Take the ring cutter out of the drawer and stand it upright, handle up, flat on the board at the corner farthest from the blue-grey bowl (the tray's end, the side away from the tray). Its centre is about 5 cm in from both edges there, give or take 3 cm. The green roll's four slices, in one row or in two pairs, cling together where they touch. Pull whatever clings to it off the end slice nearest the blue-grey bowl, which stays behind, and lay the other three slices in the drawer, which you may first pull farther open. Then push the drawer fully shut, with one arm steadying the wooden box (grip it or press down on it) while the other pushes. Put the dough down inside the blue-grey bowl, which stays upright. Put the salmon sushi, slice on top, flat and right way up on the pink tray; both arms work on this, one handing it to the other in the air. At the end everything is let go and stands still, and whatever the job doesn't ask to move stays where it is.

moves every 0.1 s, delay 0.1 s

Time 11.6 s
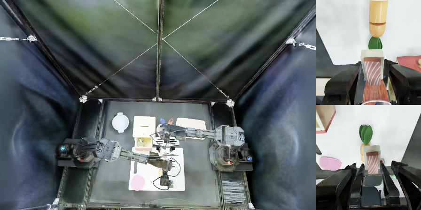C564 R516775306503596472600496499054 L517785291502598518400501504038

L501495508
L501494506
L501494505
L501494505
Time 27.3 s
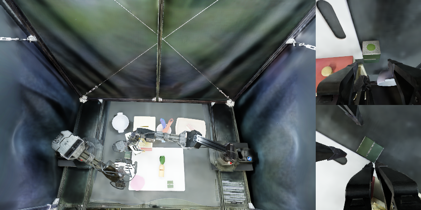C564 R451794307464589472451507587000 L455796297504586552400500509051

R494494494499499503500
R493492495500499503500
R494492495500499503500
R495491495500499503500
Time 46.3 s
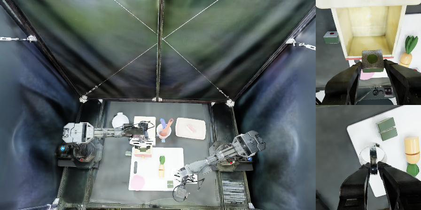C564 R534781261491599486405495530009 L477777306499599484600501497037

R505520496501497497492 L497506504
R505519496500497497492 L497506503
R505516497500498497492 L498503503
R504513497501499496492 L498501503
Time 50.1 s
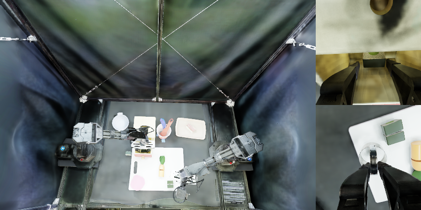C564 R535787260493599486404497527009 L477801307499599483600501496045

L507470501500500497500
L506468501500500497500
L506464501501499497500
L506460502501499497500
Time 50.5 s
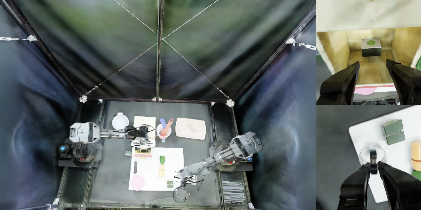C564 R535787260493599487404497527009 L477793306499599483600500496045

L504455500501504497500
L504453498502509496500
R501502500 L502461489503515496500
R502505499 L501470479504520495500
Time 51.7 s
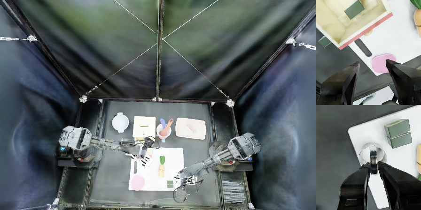C564 R536793259493599487404497527009 L472781288497600493581498442044

R500502500500500500522 L495511468504523499500
R500502500500500500522 L495511468504523498500
R500501500500500500517 L495510468503524498500
L496509469503524497500
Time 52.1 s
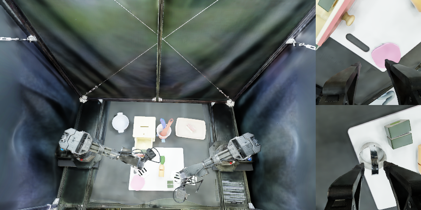C564 R536793259493599487404497527029 L471785279498600498563500422041

R494487496501498500500 L497508472503521497500
R487474492503495501500 L498506475503518497500
R481463489504494502500 L497506477502517498500
R485473491503495502500 L499503485501511499500
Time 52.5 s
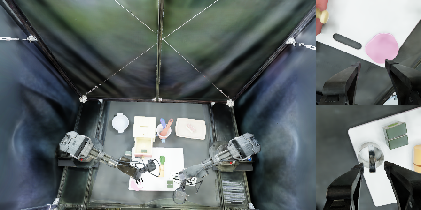C564 R535791259494599488403497525030 L470787271500600501545501411041

R481477488505495501513 L501503484501511498500
R475477484507492501513 L502503481502513497500
R472475480508491501507 L503503477501516496500
R473493481509490500500 L501510481501513497500
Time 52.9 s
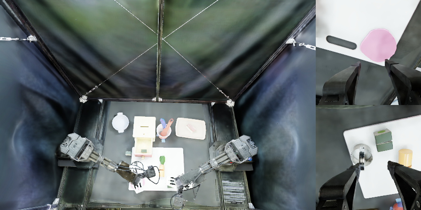C564 R529782254495600495401496515042 L468790266501600503530503405041

R476508484509489501500 L502516489501509498500
R479515486508490501500 L501519495501506499500
R486508491505493501500 L499513497501504500500
R492507496503496501500 L499505497
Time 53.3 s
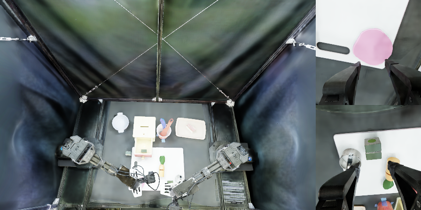C564 R523786249496600504400496504042 L469795263503600504522503403041

R496507499 L500501497
R498508500501499501500 L500500497
R499509500 L500499497
R501508501501499500500 L500499498
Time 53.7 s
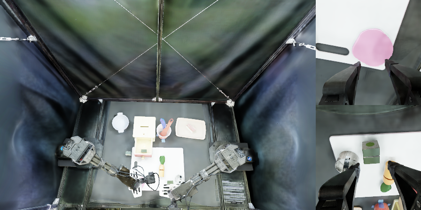C564 R522790248497600507400497501042 L469796263502600504521504402041

R500506501
R501506501501499500500
R501507501
R500506501501499500500
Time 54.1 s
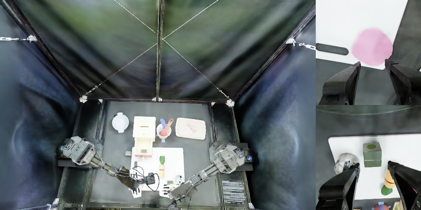C564 R522793249497600508400497500042 L469796263503600505520504402041

R500502501
hold
hold
R499498500
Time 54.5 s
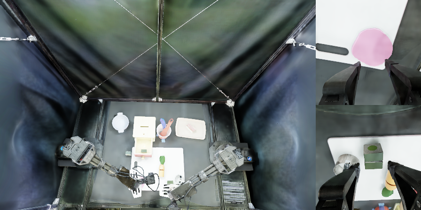C564 R522795249498600509400498500042 L469796263503600505520504402041

R499498500
R499498500
R499498500
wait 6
L500513500
L499527499499500499500
L498532501
L496531502
L495524503
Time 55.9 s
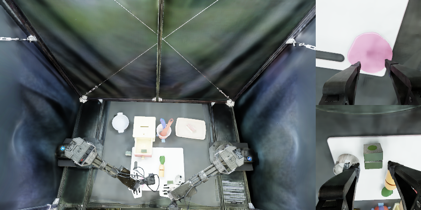C564 R522795249498600509400498499042 L470803262505600503519502402041

L495519503
L492516504
L489517504
R501514500501500499507 L490515504
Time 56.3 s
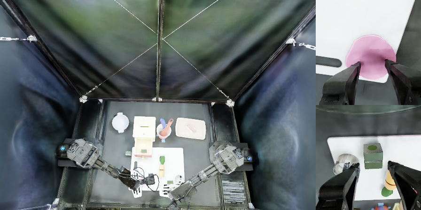C564 R522795249498600509400498499042 L469808262505600503519502402041

R502530501501499498507 L490514505
R502530502502499498505 L490512504
R504530503502500497500 L490511504501499503470
R504529503 L490511504501499503470
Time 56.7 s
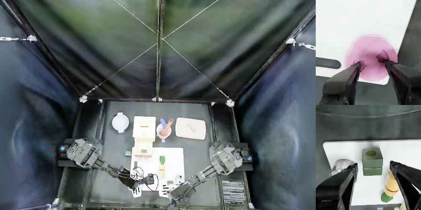C564 R522800249497600509400497498049 L469809262507600502519501402036

R504527503 L490511506501499503481
R504523503 L491510504501499503490
R504516503 L498501500500499502490
R504513503 L506491496499499500490
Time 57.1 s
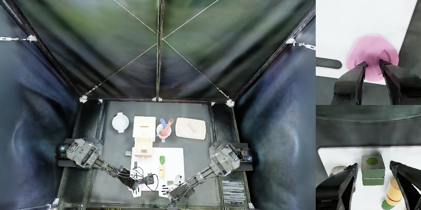C564 R522806248497600509400498498049 L469809262507600502519501402022

R504511503502500498473 L507488496
R504510504502500498473 L508488497
R504509503502500498483 L498481507500497500490
R504509503501500498489 L488475517500495501490
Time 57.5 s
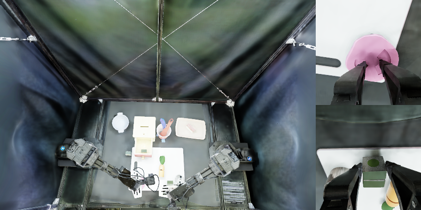C564 R522806248497600509400497498034 L470806261506600502519501402022

R504509503501500498489 L486475519500495501490
R500494505500500499489 L484483527500492501490
R495479506499501500490 L480490533500490501490
R492466507499501501490 L478492538500489501490
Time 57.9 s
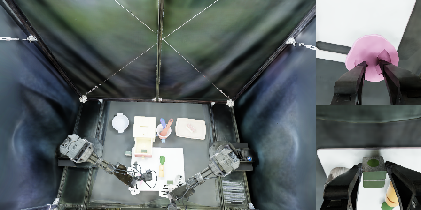C564 R522806249498600510400498497034 L465799266506600502524501403022

R488466504498501503490 L483495529500491501490
R482467511497501504490 L483496530500491501490
R479470518497501503490 L479497533500491501490
R475467524497502503490 L476496539500489501490
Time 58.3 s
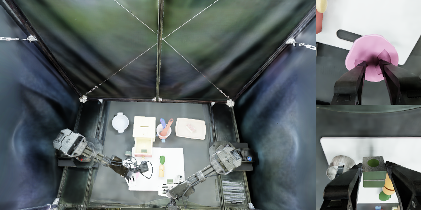C564 R520798251498600509400498496034 L459796276505600503532501405022

R480474518497502503490 L483498528500491501490
R481476518497502503490 L483499528500491501490
R480475520497501503490 L479499532500491501490
R477472524497501502490 L476498538500489501490
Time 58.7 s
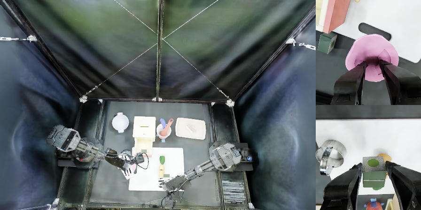C564 R515792258497600507400497497034 L453794286505600503540501408022

R481477520498502502490 L482500528500492501490
R481481520498502502490 L482500528500493502490
R481483521499501501490 L480499532501492503490
R478484526499502500490 L477498540501489503490
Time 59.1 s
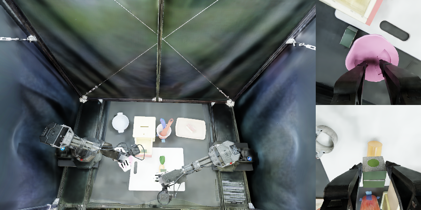C564 R510786265497600506400497498034 L448792295506600503548500412022

R483490521 L483500528500492502490
R482490523 L484500529500493502490
R480487523498501501490 L483500533500492502490
R477484527 L481499541500489503490
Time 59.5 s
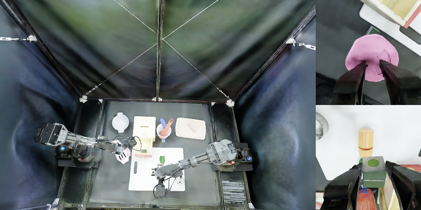C564 R505784271498600506400498499034 L444791304505600504554501416022

R482489523 L485501529500492503490
R482490524498502501490 L487501528500492503490
R480490525 L488500532500492502490
R477488529 L486498541499489502490
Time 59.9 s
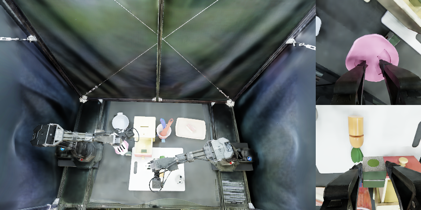C564 R499780279497600504400497499034 L440789316504600505562501422022

R482491523 L488500529499492502490
R483492524498502501490 L493499529499492502490
R481493524 L497497532499492501490
R478493529 L498495541499490501490
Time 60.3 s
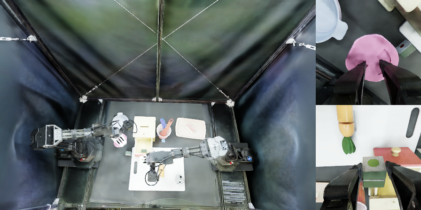C564 R494778286497600503400497500034 L437788326503600505568502427022

R482493526 L498497532499492501490
R482494526498502501490 L496498531499492501490
R480495527 L495498535499491501490
R478495531 L493497542499489501490
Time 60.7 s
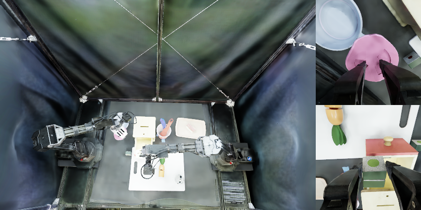C564 R487777295497600502400497501034 L436785338503600506575502434022

R484495525 L495498531499492501490
R485495524498502502490 L496499529499493501490
R485496522 L496499529499493501490
R485497522 L495499531499492500490
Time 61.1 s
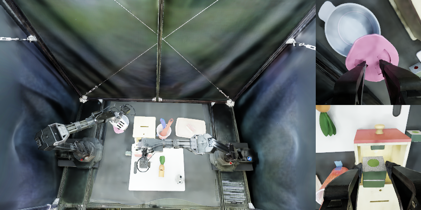C564 R483777302497600501400497502034 L435784348502600506580502439022

R487497522 L494500528499493500490
R490496519 L496500522499494500490
R493499513 L496506514499496501490
R496502509 L497510508499497501490
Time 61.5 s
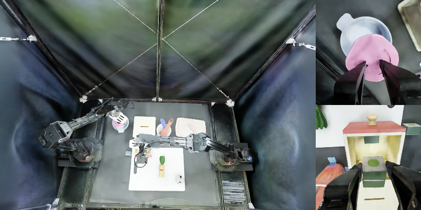C564 R479778308497600500400497502034 L433783357502600506584502446022

R497502508499501501490 L497512506
R498503508 L496513505
R499504508 L494513504
R499503509 L493514502499498502490
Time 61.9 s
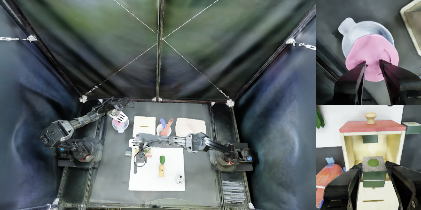C564 R478780309497600499400497502034 L434785360502600506585501447022

R500505508 L493514501498497502490
R500503506 L494512501498498502490
R500500506 L494509501498498501490
R501498506 L494508499
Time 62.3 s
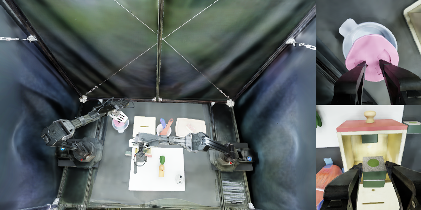C564 R478782310497600499400497502034 L433787360502600506585502447022

R501497506 L495507499
R500497506 L495506499
R500496506 L495506499
R500495504 L496505500
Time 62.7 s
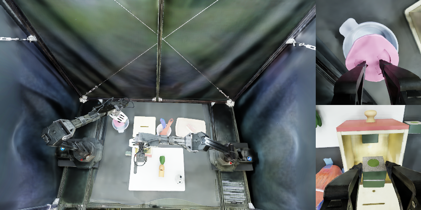C564 R478783310497600499400497502034 L432788360502600506585502448022

R500496502 L498503499
R500496500 L499502499
R500496499
R500496500
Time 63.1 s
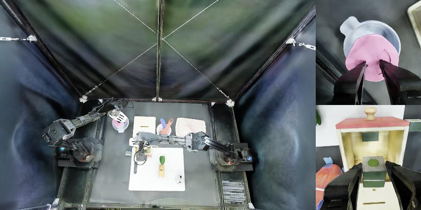C564 R478783311497600499400497503034 L432789360501600505586502449022

R500497500
R500497500
R499496500
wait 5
R500513501500500499490 L500515500
R501527502 L501530500
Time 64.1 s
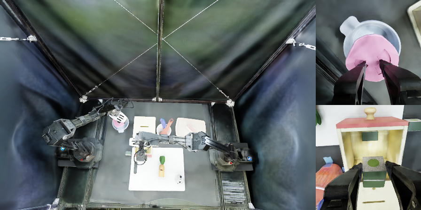C564 R478782311497600499400497503034 L432790360501600505586502449022

R502531502 L500529500
R503537504 L501528500501500501490
R503541505 L501529500
R503532504 L500521500
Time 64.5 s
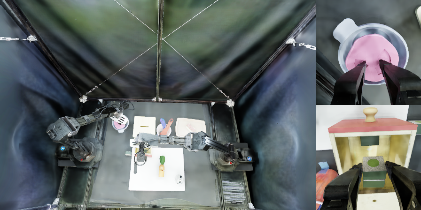C564 R477790312496600499400496503034 L432800360500600505586502449022

R503532503 L501514499
R504535504500499497490 L501512499
R504534503500499497490 L501509499
R505532503500500496490 L501506498
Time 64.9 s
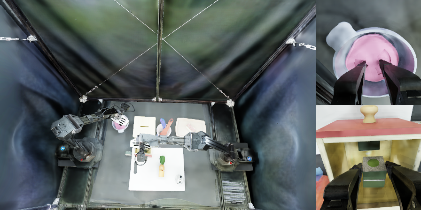C564 R477797312495600499400495502034 L432805361500600505586503449022

R506526503500500496490 L501502498500500500514
R506521502500500496490 L501501498500500500512
R506519502500500496514 L501500498500500500508
R506517501500500496509 L501500498
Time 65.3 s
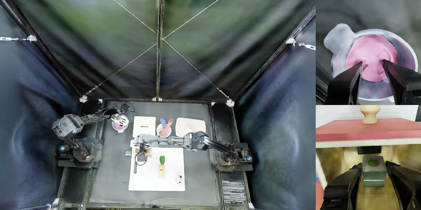C564 R477800313495600499400495502035 L432806361500600505586503449032

R506517501500500496505
R506517501500500496500
R506517501500500496500
R504512501
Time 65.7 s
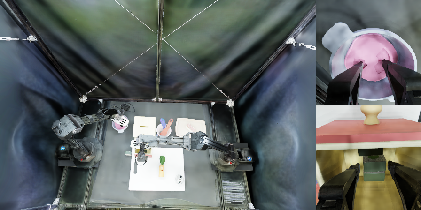C564 R477802313496600499400496502042 L432806360500600505586503449032

R503507501 L504490505502500498500
R502503501 L508480508503501497500
R497490500500500502500 L507470508503500497500
R492478501501500505500 L506464507503500498500
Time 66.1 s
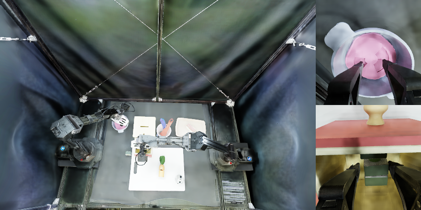C564 R478804313498600499400498502042 L432804361501600506586502449032

R492474501501500505500 L506459504502499498500
R493471500500500504500 L507455503501498499500
R494471500500500504500 L507460502
R494468500500500504500 L515460498500497498500
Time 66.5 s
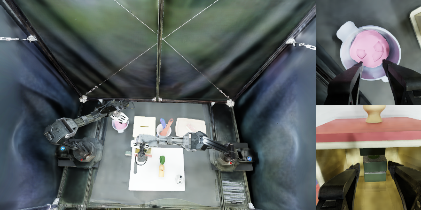C564 R478802313498600499400498502042 L433791361501600507587503451032

R494463500500500504500 L524459494499495498500
R495457500500500504500 L534466490498494499490
R495453499500500504500 L539475488498495500490
R496461500500500504500 L530486492499497500493
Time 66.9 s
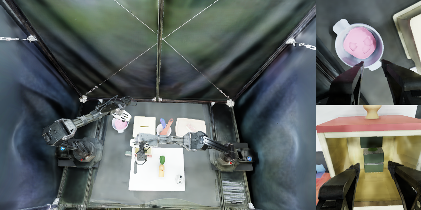C564 R478796313498600499400498502042 L439781358501600505590501456029

R496461492502500504500 L530488492499497500487
R496457484504500504500 L534487492499496499488
R496459483504500504500 L531489492499497499493
R496470468505499504483 L532490491499497499495
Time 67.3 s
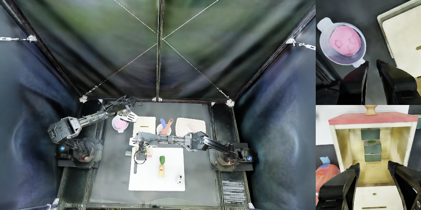C564 R478786313498600502400498503042 L451777353500600502592501461012

R496481460507499503483 L533489492500496499500
R496485456508499503490 L533489491500496498500
R496491454508499502481 L534490490499497498500
R497501455508499502482 L535490490499497498500
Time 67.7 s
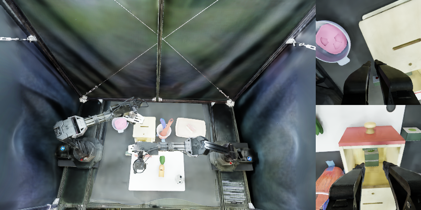C564 R477782302498600510400497502021 L461775349500600501594501465005

R498507459508500501491 L534490491499496499500
R499518468508499500500 L532492491500497499500
R500524478507499500500 L528493492500497498500
R501526485506499500500 L524494494
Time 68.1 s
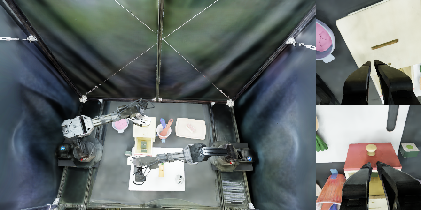C564 R477787290498598519400498502006 L471774345499600500595500469005

R501524490505500500500 L520494495500498498500
R501516491504500500500 L515494498
R500512492 L509500499499499499500
R500510493 L505504500
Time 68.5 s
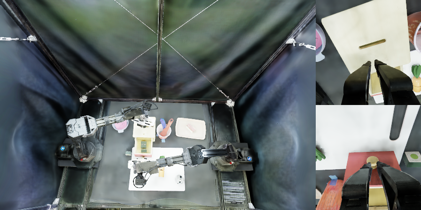C564 R477795289499597524400499502006 L476774343500600499596500471005

R499509494 L504505501500499500500
R500508494 L502506501
R500507494 L500507499
R499506494 L500507500500500501500
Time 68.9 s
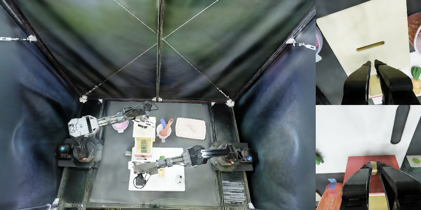C564 R477798288499597524400499502006 L477777342499600498596500472005

R499506494 L499507500
R500506494 L500506500
R500503494 L500503500
R500501494
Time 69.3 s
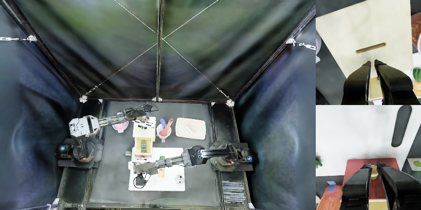C564 R477800288499597525400499502006 L477779342498600498596501472005

R500499494
R500499494 L500498501
R500499494 L499499502
R500499494
R500499495
R499499497
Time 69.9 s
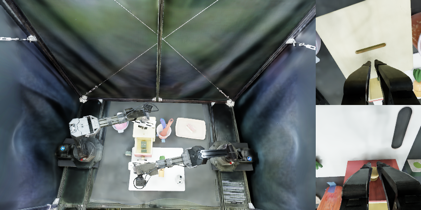C564 R477801287499597525400499502006 L477780342498600498596501472005

R499499499
hold
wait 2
R497495503500501503500 L500507499499500501500
R496492505500501504500 L499516499499500502500
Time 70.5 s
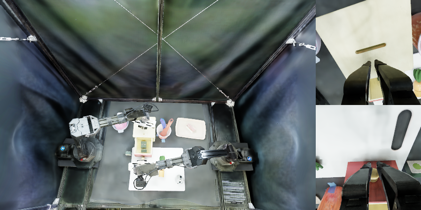C564 R477801287499597525400499501006 L477780342498600498596501472005

R497493508500501503500 L499518499
R499490509 L499515499
R500490512 L498511499
R500491515 L496511499
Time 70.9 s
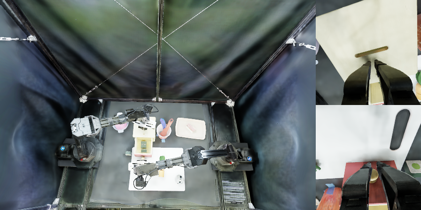C564 R476801287497597525400497501006 L477783342497600498596502472005

R500491520 L495514498500500500500
R500490524 L494516497
R500490533 L494516498
R500491546 L494514497
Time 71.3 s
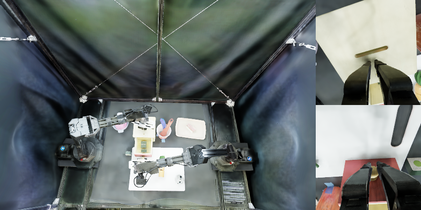C564 R477801290497597525400497501006 L477783342501600499596499472005

R500491557 L494513497499500503500
R500492562501503501500 L494514497498500503500
R500500500500500500500 L500500500500500500500
R500500500 L500500500
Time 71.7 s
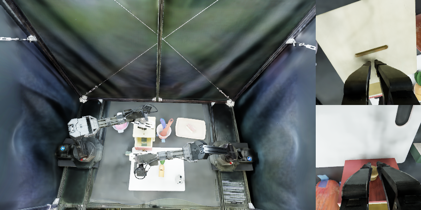C564 R477801302497597524400497501006 L477783342502600500596498472005

R500500495
R500500503
R501500505
R502500505
